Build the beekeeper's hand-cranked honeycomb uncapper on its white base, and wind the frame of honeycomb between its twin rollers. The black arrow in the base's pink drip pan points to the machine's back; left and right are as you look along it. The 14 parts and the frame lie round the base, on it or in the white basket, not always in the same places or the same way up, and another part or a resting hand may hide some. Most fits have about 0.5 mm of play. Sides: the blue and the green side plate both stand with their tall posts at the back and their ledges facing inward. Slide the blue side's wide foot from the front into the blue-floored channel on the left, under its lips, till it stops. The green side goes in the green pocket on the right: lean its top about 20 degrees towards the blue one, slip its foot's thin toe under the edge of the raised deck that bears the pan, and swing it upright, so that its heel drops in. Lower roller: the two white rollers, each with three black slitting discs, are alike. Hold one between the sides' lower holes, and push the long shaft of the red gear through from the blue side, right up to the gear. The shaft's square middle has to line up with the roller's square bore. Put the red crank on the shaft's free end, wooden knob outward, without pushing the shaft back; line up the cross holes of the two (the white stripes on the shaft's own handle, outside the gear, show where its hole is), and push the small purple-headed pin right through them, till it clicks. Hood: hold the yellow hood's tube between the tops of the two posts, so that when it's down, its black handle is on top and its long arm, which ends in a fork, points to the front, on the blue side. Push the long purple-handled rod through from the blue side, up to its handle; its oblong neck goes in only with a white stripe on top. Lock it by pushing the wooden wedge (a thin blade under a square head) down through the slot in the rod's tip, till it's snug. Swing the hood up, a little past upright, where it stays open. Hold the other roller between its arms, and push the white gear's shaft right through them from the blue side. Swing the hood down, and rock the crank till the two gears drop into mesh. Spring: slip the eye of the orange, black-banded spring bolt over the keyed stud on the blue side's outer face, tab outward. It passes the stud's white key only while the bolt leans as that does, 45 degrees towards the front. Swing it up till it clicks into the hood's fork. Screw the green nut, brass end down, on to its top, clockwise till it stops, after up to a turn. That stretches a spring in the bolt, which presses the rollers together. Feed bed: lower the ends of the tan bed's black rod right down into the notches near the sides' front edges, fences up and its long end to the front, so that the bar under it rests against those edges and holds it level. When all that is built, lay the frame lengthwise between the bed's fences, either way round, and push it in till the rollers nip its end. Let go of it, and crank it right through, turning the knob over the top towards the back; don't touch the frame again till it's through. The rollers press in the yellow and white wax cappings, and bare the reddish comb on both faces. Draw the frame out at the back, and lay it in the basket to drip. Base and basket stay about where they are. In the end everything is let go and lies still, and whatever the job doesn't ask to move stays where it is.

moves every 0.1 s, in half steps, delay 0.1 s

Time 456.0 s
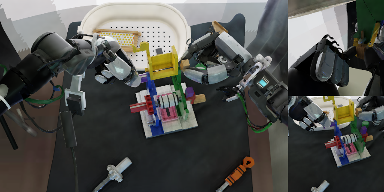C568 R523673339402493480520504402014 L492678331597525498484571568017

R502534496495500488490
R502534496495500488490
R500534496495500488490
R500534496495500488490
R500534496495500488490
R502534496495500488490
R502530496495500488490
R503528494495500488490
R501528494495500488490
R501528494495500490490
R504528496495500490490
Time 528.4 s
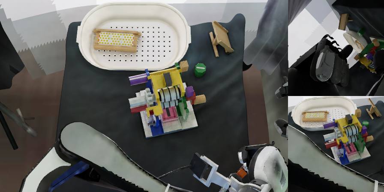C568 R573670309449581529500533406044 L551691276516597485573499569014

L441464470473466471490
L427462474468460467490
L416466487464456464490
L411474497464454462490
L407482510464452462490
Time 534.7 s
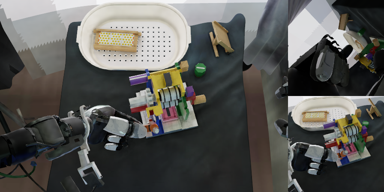C568 R573670309449581529500533406044 L497687302593495536490591539014

L501500492500508500490
L498498504496498496490
hold
hold
hold
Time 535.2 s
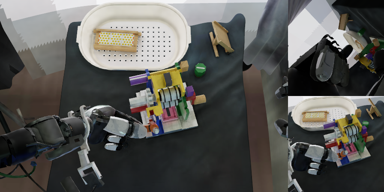C568 R573670309449581529500533406044 L496687302594495534491591540014

L503504492514498502490
L507506487527498505490
L506508481529506509490
L504510481531504509490
L504512481531504509490
L504512483531504509490
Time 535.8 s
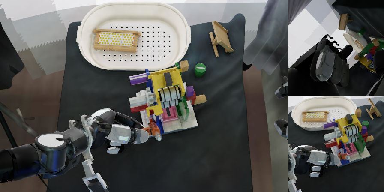C568 R573670309449581529500533406044 L497689300593491536486581557014

L503508490523502508490
L498504498519500506490
L498502502510498503490
hold
hold
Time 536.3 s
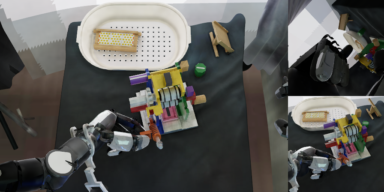C568 R573670309449581529500533406044 L497690299594490534484573567014

L498500502
L496500504
L498500504
L498500502
L498494504490500497490
L499490508477500494490
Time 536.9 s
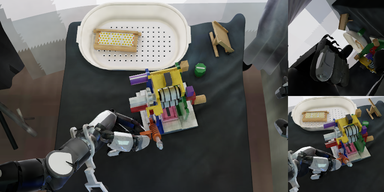C568 R573670309449581529500533406044 L497690299593490534484574566014

L499486510471500491490
L499484512471498489490
L501486512473498489490
L503488514471498489490
L502488516471498491490
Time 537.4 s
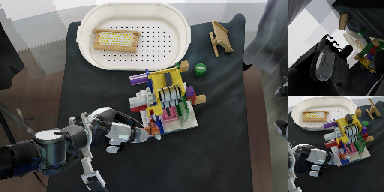C568 R573670309449581529500533406044 L497688301594494534488587548014

L500488518471494491490
L500488520469494489490
L500500500500500500490
L500500500500500500490
L501498490500510500490
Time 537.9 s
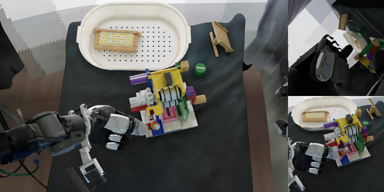C568 R573670309449581529500533406044 L496687303593496536491593535014

hold
hold
hold
hold
L503504492516500502490
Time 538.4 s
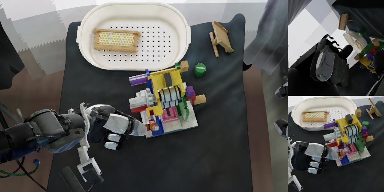C568 R573670309449581529500533406044 L496687303594496535491594534014

L506510485533498507490
L511512473545504507490
L511512475547506509490
L510510477541506508490
L510508479541504508490
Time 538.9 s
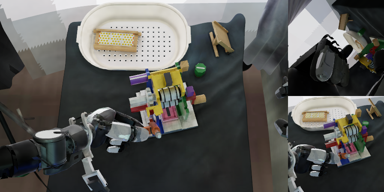C568 R573670309449581529500533406044 L497688300593492536486583553014

L510510479541504508490
L506508483529504507490
L503502494512504503490
L498498504500500500490
L496498504
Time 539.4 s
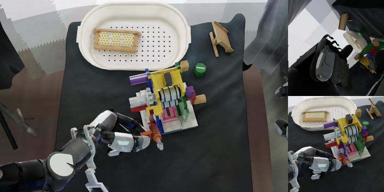C568 R573670309449581529500533406044 L498690299594490534483571568014

L500496502
hold
L504498500
L504498500
L504498500
hold
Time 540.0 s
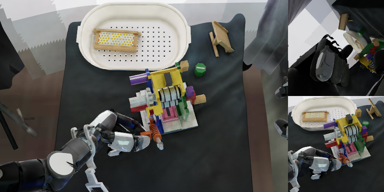C568 R573670309449581529500533406044 L498690299593490534483572567014

hold
hold
L500494504490500497490
L499490508477500494490
L497486512473500491490
L498486514473498491490
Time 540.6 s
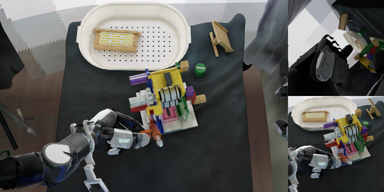C568 R573670309449581529500533406044 L497689300594492534485579559014

L499488514473498491490
L501488514471496489490
L500490516469494491490
L498490516469494491490
L500492516469494491490
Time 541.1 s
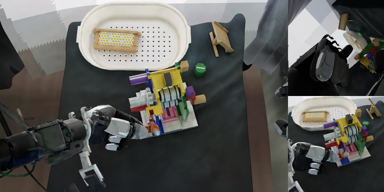C568 R573670309449581529500533406044 L496687302594495534490591540014

L500500500500500500490
L500500500500500500490
L501500492498506500490
L500498502494498497490
hold
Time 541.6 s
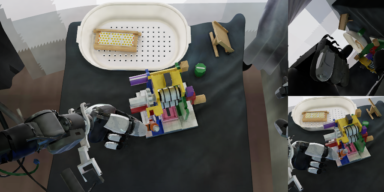C568 R573670309449581529500533406044 L496686303594496534491593535014

hold
hold
hold
L500498502494500499490
L499498506486500498490
L499496510481498496490
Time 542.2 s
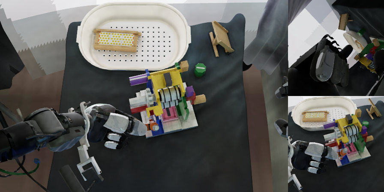C568 R573670309449581529500533406044 L496686303594496534492594533014

L501496510481498496490
L501496508481498496490
L499496510481498496490
L499496510481498496490
L501496508481498496490
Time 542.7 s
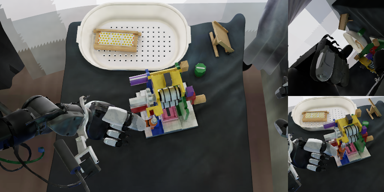C568 R573670309449581529500533406044 L496686305594498535496598517014

L501496506488500497490
L502496502
hold
hold
hold
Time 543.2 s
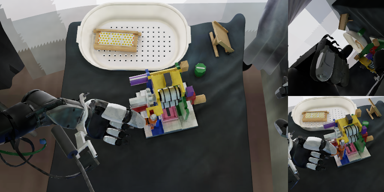C568 R573670309449581529500533406044 L496686306594499535496599512014

L500496502494500499490
L501496506487500495490
L501496508483500496490
L503496508481498496490
L503496506483500496490
L503496506485500496490
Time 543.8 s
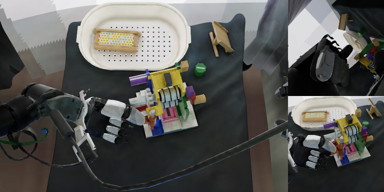C568 R573670309449581529500533406044 L495685307594501535499600501014

L501496508483498496490
L501496508483500496490
L502496504489500495490
L504496502494498497490
L504496502496496498490
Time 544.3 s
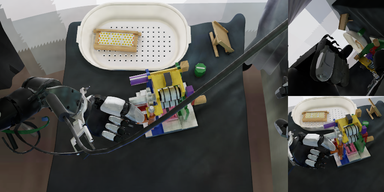C568 R573670309449581529500533406044 L495685308594501533501600494014

L502494502496496498490
L502494502496496498490
L502496504
L504496502
L504496502
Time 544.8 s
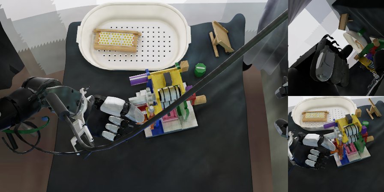C568 R573670309449581529500533406044 L495685308594502533501600493014

L502496502
L502496502
hold
hold
L500500500
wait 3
L498504496
L495508494
L493510493
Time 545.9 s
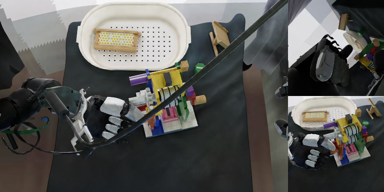C568 R573670309449581529500533406045 L495685308594501535502600492014

L495510492
L495510492
L495508492
L495508492
L495508492
L497510492500504504490
L497508494
L495508494
L496506496
L496506496
L496506496
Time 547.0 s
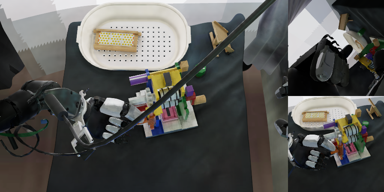C568 R573670309449581529500533406045 L495686308594501535502600492014

L496504496
L496504498
hold
L498502498500502502515
L500502498500502500515
L500502498500500500511
L500500502500498500507
L500498504502500500506
L500498502502500500505
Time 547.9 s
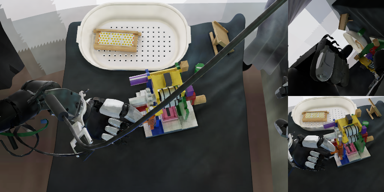C568 R573670309449581529500533406045 L495686307594502534501600491018

L502498502500500500505
L500500502500500500505
L500500502500500500505
L500498500500500500505
hold
R491474511496496498500 L477488488
R482446524494490497500 L451480475
R481428532498490496500 L437476473
R482436536498490496500 L433466495498496500496
R470452537492486501500 L436458521
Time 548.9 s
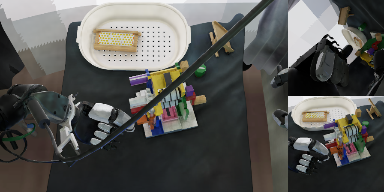C568 R569661314450584521508529405045 L486682303594501533502600491020

R460458540490482501500 L437456531
R467470532494486501500 L453464529
R463484534492484499500 L452466525
R458496541490480499500 L446460524
R441492549487476505500 L441456528
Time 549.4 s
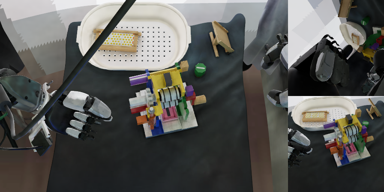C568 R563655322452587511520523405045 L475674308594501533502600491020

R451492533490484505500 L454468525502496502500
R457508533492484501500 L458468523
R460522538490480497500 L450462521
R451528545486480499500 L442456526
R459520533490486501500 L456470521
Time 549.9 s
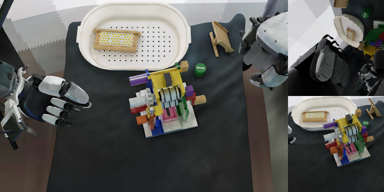C568 R553657332452587495536515408045 L463664314594502534501600492020

R459530531490486501500 L479486510
R462542536490482499500 L496496502
R456548539488482499500
R453554535488484499500
R455560533490484499500
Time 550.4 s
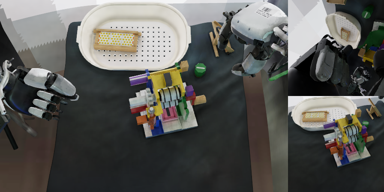C568 R545667341455588484548508413045 L459662315593502536501600492020

R461562530490484499500
R465566526490486499500
R466568524492488499500
R470564519494490501500
R477542512494494501500
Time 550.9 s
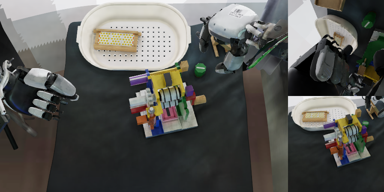C568 R539682347459587474557503418045 L459662315593502535501600492020

R483536508496496500500
R488534505
R492534505496498500500
R492530501
R492524503
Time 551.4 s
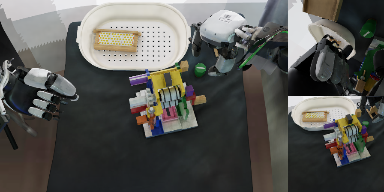C568 R537689349459587471559501419045 L459662315593502535501600492020

R492520501
R494518501498498500500
R496516502
R496516502
R496514500500498500500
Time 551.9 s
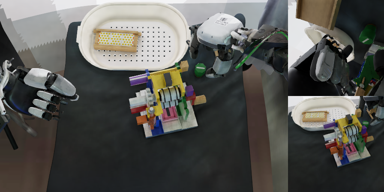C568 R536693350460587471559500419045 L459662315593502535501600492020

R496508498
R496504498
hold
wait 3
R500512500
R502522500
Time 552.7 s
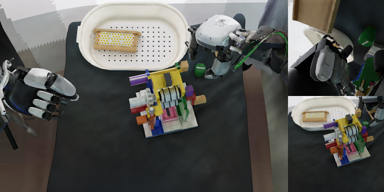C568 R535695350460587471560501420045 L459662315593502535501600492020

R502526500
R500522498498502502500
R500526496
R503532494
R503538492497500494500
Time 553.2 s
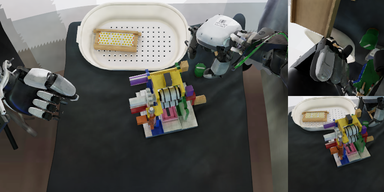C568 R535696351456585472559504420045 L459662315593502535501600492020

R505542489495500492500
R505544487495500492500
R504544485495500492460
R506542483493500491460
R506542483493500491468
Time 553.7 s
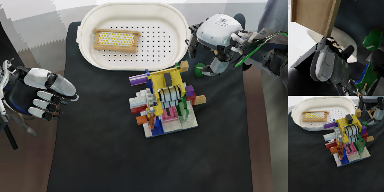C568 R535696352454585474559507420026 L459662315593502535501600492020

R508542483493500489486
R506542483493498489500
R508542483493498489500
R506542483493500491500
R506544485495500488500
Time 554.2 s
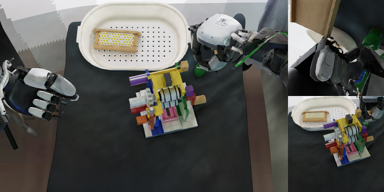C568 R535696352454585473559506420001 L459662315593502535501600492020

R508544485495500488500
R508542485495500488500
R508542485493500489500
R508542485493500491500
R508542485495500490500
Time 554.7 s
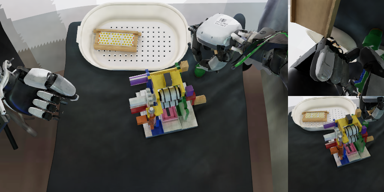C568 R535696352454585473559506420001 L459662315593502535501600492020

R506544483495500488500
R508542483493500489500
R510542483493500489500
R510542483493500489500
R510542485495500488540
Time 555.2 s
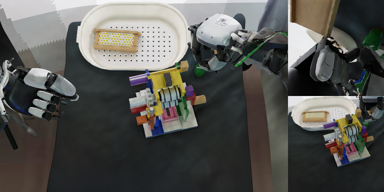C568 R534696352454585473559507420001 L459662315593502535501600492020

R510542485495500488540
R510542485495500488538
R510542485493500489526
R510542485493500489517
R508542483493500491511
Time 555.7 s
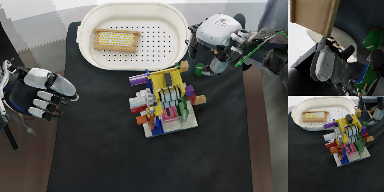C568 R534696352454585473559506420037 L459662315593502535501600492020

R508542483495500490507
R508542483495500488506
R510542483493500489505
R510542483493500489505
R510542485493500489500
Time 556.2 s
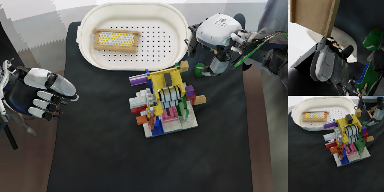C568 R534696352454585473559507420040 L459662315593502535501600492020

R510542483493500489500
R510526483495498488500
R510508483495498488500
R508494483495498490500
R507480489495498494500
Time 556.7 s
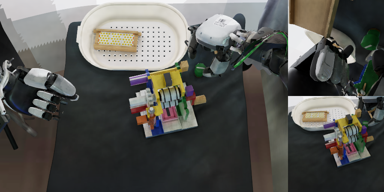C568 R535696350458586471560502420040 L459662315593502535501600492020

R504484496
R502488502
R502494502
hold
hold
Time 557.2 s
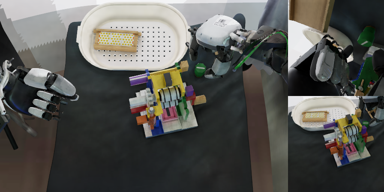C568 R536694350460586469560500420040 L459662315593502535501600492020

R500512500
R498522500
R496526498
R496524496500500500500
R494520499
R496512498
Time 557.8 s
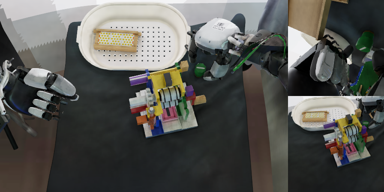C568 R535698350459586470560501420040 L459662315593502535501600492020

R498514498
R500514500
R500516500
R500514500
R498508500500498500460
